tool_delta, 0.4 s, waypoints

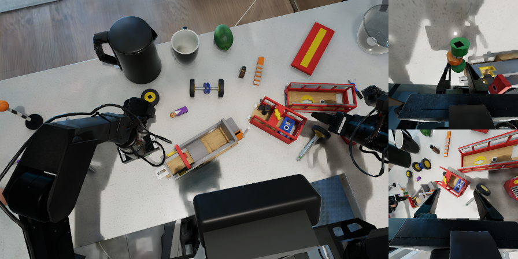R 342 646 204, -36 77 52, 89 46 -8, 74. L -147 762 134, 5 100 -3, 92 -3 39, 30. Camera 816, 0 96 27, 100 0 0

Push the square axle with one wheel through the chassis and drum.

R489562518500486525501 L500500500500500500470
